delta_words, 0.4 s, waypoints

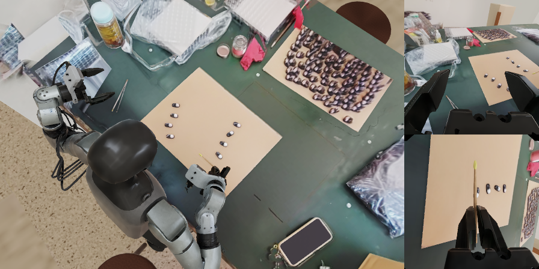R 46 1036 194, 4 77 64, 49 -57 66, 4. L -284 886 429, 87 26 42, 45 -4 -89, 82. Camera 1113, 0 96 29, 100 0 0

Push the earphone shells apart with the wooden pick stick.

R right 60 down 6 near 82 tipaway 1 cw 24 tipleft 15 close 4 L right 0 tipaway 0 open 1
